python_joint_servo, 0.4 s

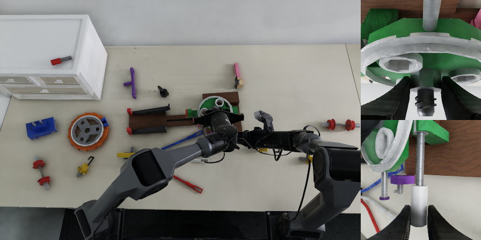R joints -3 106 -35 83 50 -74, 286 -150 63, 22 73 -65, 4 -67 -74, 15. L joints -60 132 -100 53 53 87, 380 -78 92, 70 6 -71, -9 100 0, 30. Camera -11 4 989, 37 5 -93, 2 -100 -4
right.servo_j([-0.056, 1.845, -0.607, 1.442, 0.864, -1.285])
right.gripper.move(0.015)
left.servo_j([-1.048, 2.300, -1.739, 0.916, 0.931, 1.514])
left.gripper.move(0.030)

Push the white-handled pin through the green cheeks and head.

right.servo_j([-0.053, 1.867, -0.647, 1.430, 0.868, -1.273])
right.gripper.move(0.000)
left.gripper.move(0.000)
